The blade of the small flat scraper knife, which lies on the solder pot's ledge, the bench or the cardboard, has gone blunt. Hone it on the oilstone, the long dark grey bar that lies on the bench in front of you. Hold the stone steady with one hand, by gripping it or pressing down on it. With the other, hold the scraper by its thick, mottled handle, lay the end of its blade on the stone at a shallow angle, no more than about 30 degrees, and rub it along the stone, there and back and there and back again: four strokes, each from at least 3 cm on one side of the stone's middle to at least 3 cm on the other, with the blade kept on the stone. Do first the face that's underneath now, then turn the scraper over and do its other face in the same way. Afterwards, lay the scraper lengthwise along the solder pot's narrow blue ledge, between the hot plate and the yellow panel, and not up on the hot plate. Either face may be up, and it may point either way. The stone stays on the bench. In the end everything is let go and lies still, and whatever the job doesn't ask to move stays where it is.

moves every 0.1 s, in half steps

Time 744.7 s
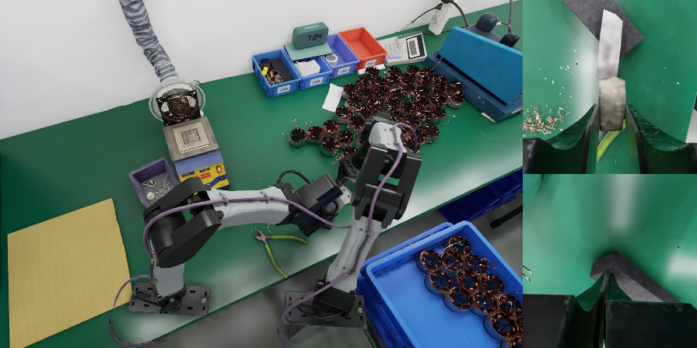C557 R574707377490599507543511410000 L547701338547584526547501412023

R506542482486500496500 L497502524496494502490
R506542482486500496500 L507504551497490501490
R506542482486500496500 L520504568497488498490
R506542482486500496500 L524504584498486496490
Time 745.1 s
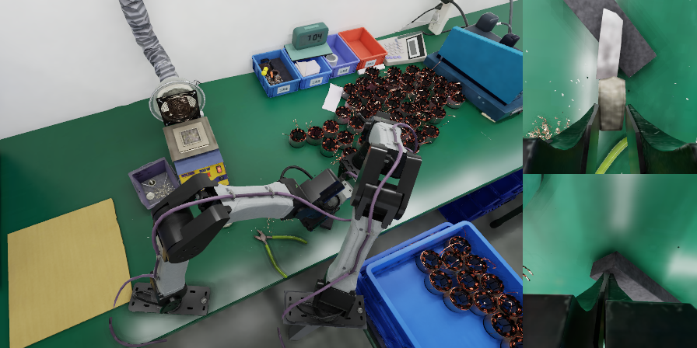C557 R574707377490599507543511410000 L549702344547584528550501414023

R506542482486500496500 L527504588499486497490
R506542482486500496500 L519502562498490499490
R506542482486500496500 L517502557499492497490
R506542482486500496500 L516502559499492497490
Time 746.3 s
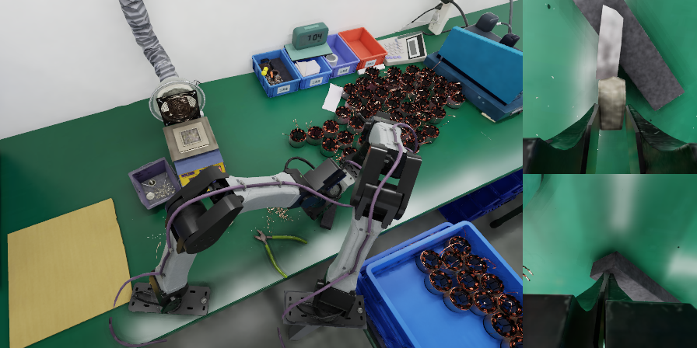C557 R574707377490599507543511410000 L551704350546584530553501415023

R506542482486500496500 L473472440497510501490
R506542482486500496500 L471476443497510501490
R506542482486500496500 L471478448497510501490
R506542482486500496500 L470480452497508501490
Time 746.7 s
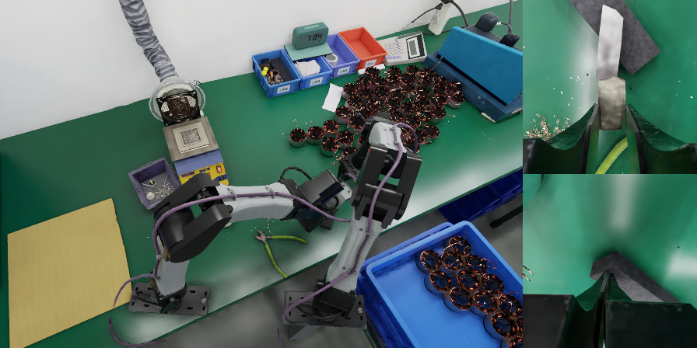C557 R574707377490599507543511410000 L547704341545585527549501413023

R506542482486500496500 L477478461497508498490
R506542482486500496500 L480480467497506498490
R504532486489500498500 L484482479
R504524489492500498500 L492482486499504497490
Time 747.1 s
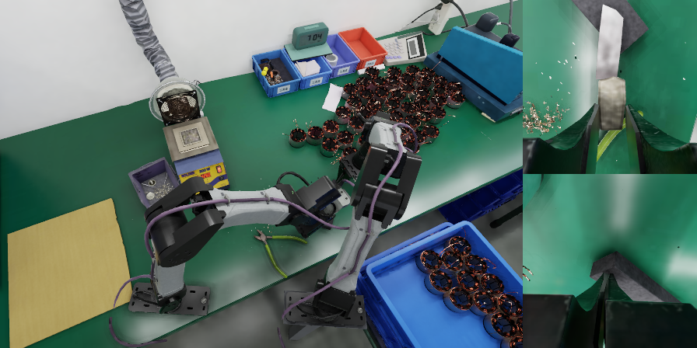C557 R574707377490599507543511410000 L545704338545585525547501412023

R503518490494500499500 L497484493
R502514492 L496486495501502498490
R500508496497500498500 L498486496
R501502498498500499500 L498486496
R500498500500500500500 L498488499502500497490
R500496500 L498488499
R500496500 L498488499
R500496500 L498488499
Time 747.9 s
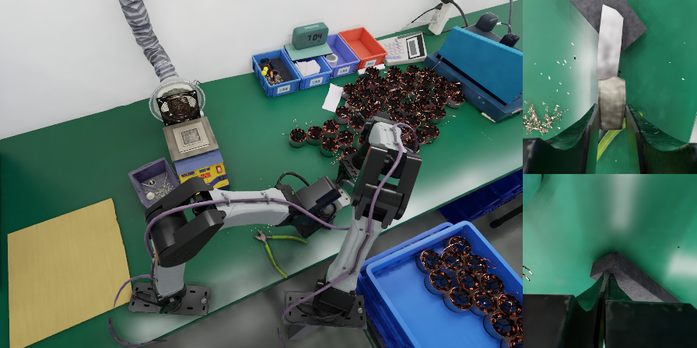C557 R574707377490599507543511410000 L545704338545585526547501412023

R500496500 L498488499
R500496500 L498488499
R500496500 L498488499
R500496500 L498488499
R500496500 L498488499
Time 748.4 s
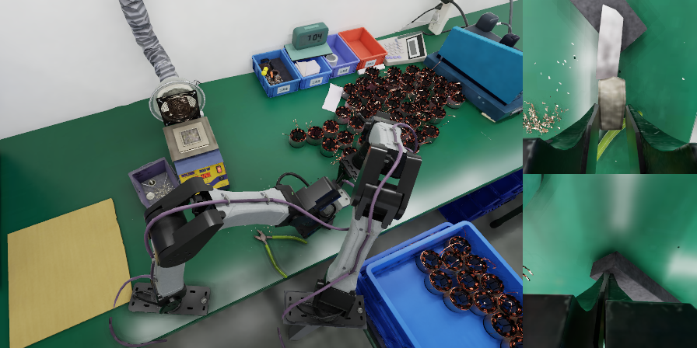C557 R574707377490599507543511410000 L545704338546585526547501412023

R500496500 L498488499
R500496500 L500490500
R500496500 L500494500
R500496500
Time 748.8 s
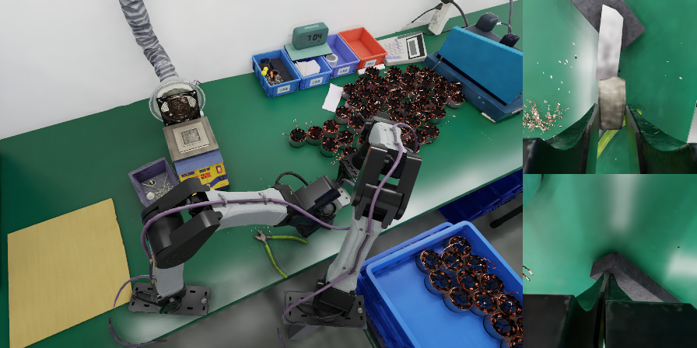C557 R574707377490599507543511410000 L545702338547584526547501412023

R500496500
R500496500
R501482503505500499500 L502480501502500497490
R503470507509500496500 L503460502505500491490
R504444509516500493500 L507422504509500482490
R505418515524500491500 L507396504513500475490
R506398513521500492500 L489396510511502481490
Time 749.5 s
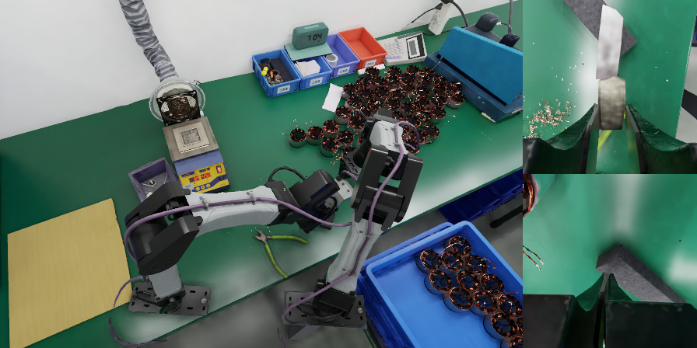C557 R574702379492599512543515411000 L547690338556577531547501412023

R507392509516500493500 L470410515507504492490
R510412503508500498514 L445442526503506502490
R509428493503500499507 L429460537500510507490
R507440484497500501505 L422464542501512505490
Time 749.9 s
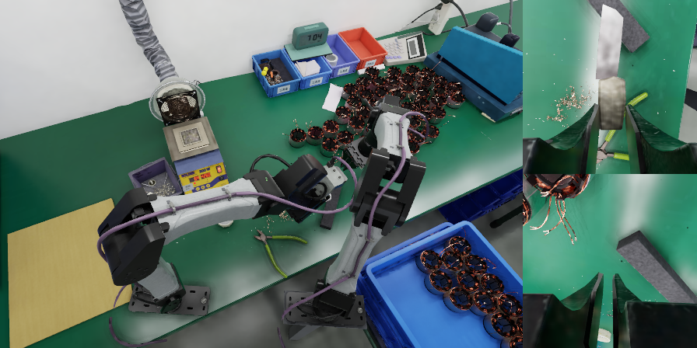C557 R575693382494598519543519412007 L539680343557575534548503412023

R503452483 L446474524501514503490
R507456484497500501508 L448484518501518503490
R512464484497500501508 L440494518498518503490
R514464485497500501505 L422498526497518505490
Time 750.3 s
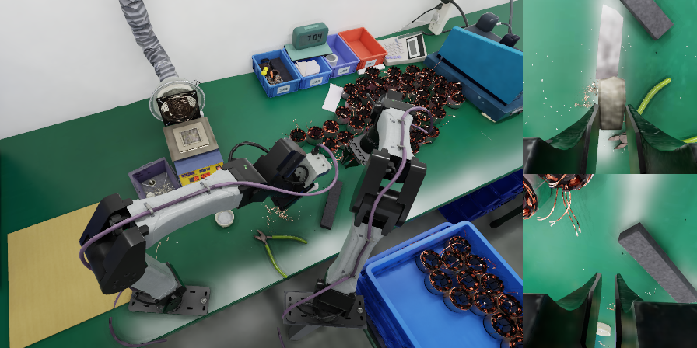C557 R576689382494598518544519412012 L529675348557574535546505412023

R514470488 L440498518497516505490
R513474487497500501508 L445498514498518503490
R513480487496500502508 L442502515498520503490
R516480489496500502505 L427500522496518502490
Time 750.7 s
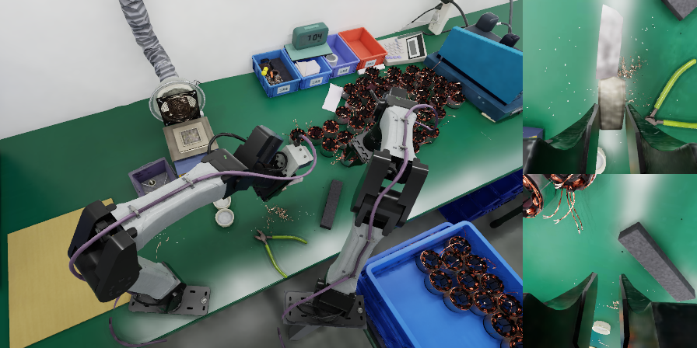C557 R577686382495598519544520413020 L519674354557575534545507411023

R514482488 L444500516497516501490
R514488488495500504507 L447500511497518501490
R512492488493500503507 L444502511497520501490
R513492489493500503500 L430504519497520501490
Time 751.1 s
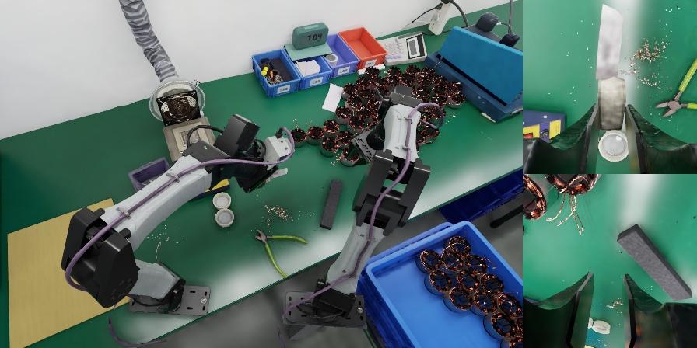C557 R579685383495598520544520413027 L508673359557575534543508410023

R511492490495500504500 L446504512496518500490
R512494488495502504508 L450502510497520498490
R513494489495502504508 L448498513497522498490
R515494490495502504500 L436494522499520497490
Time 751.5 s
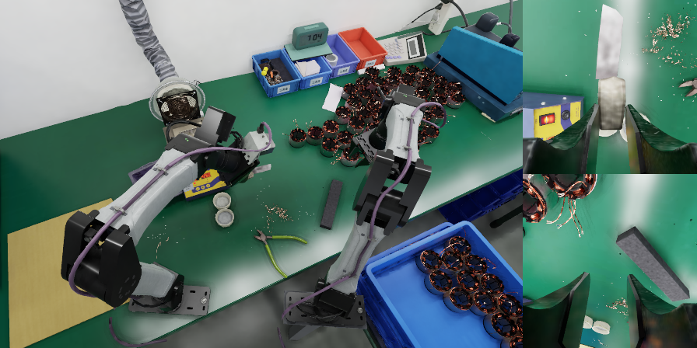C557 R581685383495598520544520412034 L497674363556576533541509409023

R512494491495500504500 L455492517499518497490
R511494490495500504507 L461490519500520496490
R512494491492500505507 L455494525499522495490
R514494492495500504505 L438498533497520493490
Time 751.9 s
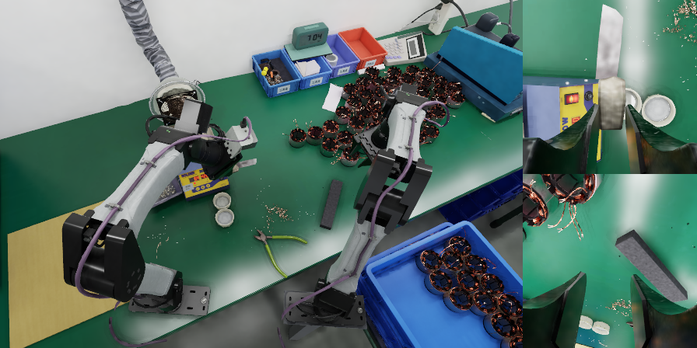C557 R583684384496598520544520413041 L487673368556576533538511408023

R511494490495500504500 L455500525496518495490
R511496486494500506500 L461502519496520495490
R510494487494500506500 L455502520497522493490
R513494489495500504500 L440502530498520492490
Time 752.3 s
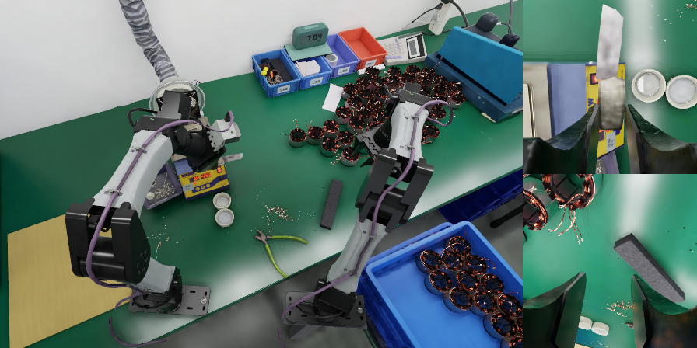C557 R584684384496598520544520412041 L477673373556577531535512407023

R511496490495500504500 L454504522498516492490
R509496489495500504500 L464506514496518491490
R509496489495500504500 L470504512496518491490
R509496489495500504500 L466504517494516490490
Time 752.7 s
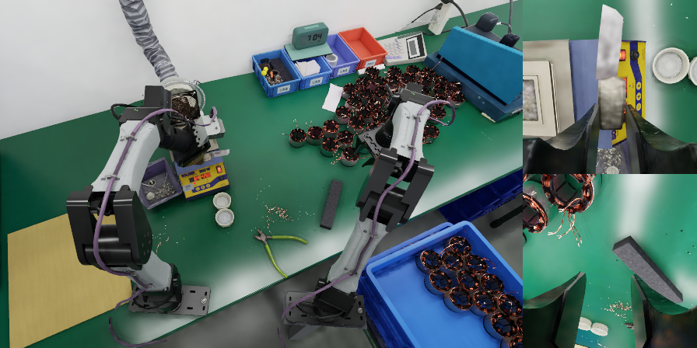C557 R585684384496598520544519413041 L468674377556577531532514406023

R509496489495500504500 L471506513494512490490
R508496491495500504500 L483510506495512488490
R506496490494502506500 L489510503494512487490
R506496490494502506500 L488510505494510487490
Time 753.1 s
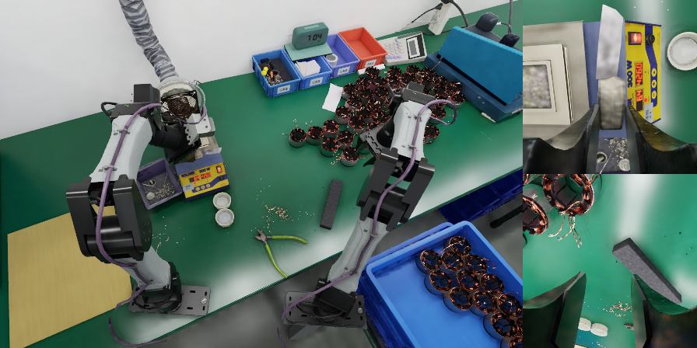C557 R586684384496598520545519413041 L462675380556577530530515406023

R505496487494502506500 L490510506494508487490
R504496486495500504500 L493510503494506487490
R503496488495500504500 L499506502494506487490
R503496488495500504500 L499508502494506487490
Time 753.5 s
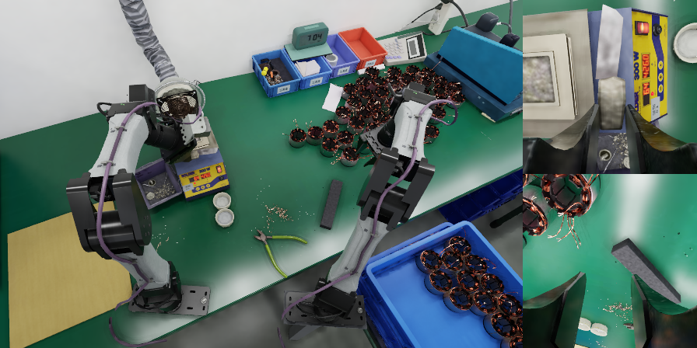C557 R587684384496598519544519412041 L460677381556577530529515406023

R503496488495500504500 L499510502494506487490
R503496488495502504500 L497514501494506487490
R503496488495502504500 L500510500494506487490
R503496488495502504500 L505508499494504487490
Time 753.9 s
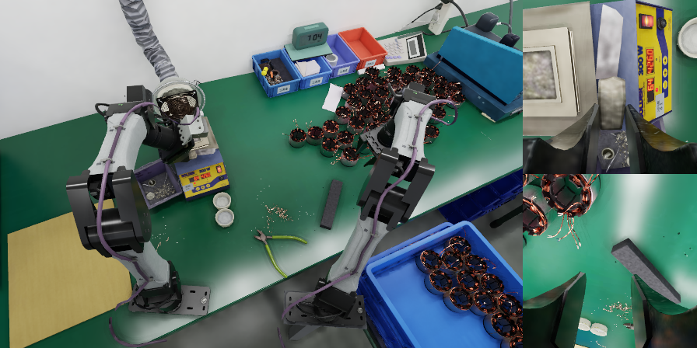C557 R587684384496598519545519413041 L458678381556578529529515405023

R502496489495502504500 L508506498494504487490
R502496489494502506500 L509504496494504487490
R503496490497500505500 L509504496494504487490
R502498492 L509504496494504487490
